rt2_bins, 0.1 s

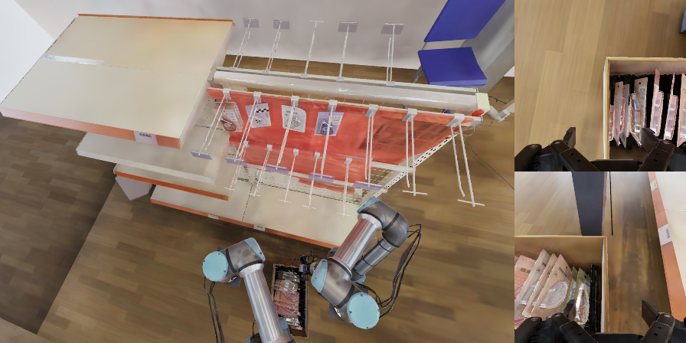R 95 -62 159, -6 55 -83, 99 14 2, 88. L -301 -79 161, 1 5 -100, 98 17 2, 87. Camera 71 1 1763, 36 21 -91, 25 -96 -12

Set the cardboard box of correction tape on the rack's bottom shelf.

0 128 128 128 128 128 128 0 128 128 128 128 128 128 0
